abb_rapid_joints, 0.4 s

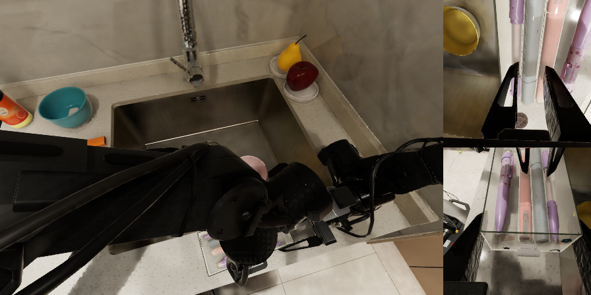R joints 19 115 -67 16 61 -93, 286 -72 28, -29 89 -35, 95 31 0, 70. L joints -60 122 -98 46 30 18, 272 8 31, 10 -1 -100, -94 -31 -9, 20. Camera 228 33 429, 50 0 -87, 0 -100 0
T_ROB_R: MoveAbsJ [18.6,115.2,-67.2,15.7,61.4,-92.5], vmax, fine, tool0;
T_ROB_R: g_MoveTo 70.3;
T_ROB_L: MoveAbsJ [-59.7,122.1,-98.4,46.4,30.1,17.7], vmax, fine, tool0;
T_ROB_L: g_MoveTo 20.0;

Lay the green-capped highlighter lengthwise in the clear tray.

T_ROB_R: g_MoveTo 63.4;
T_ROB_L: MoveAbsJ [-57.7,107.1,-91.6,51.2,27.7,20.9], vmax, fine, tool0;
T_ROB_L: g_MoveTo 19.4;
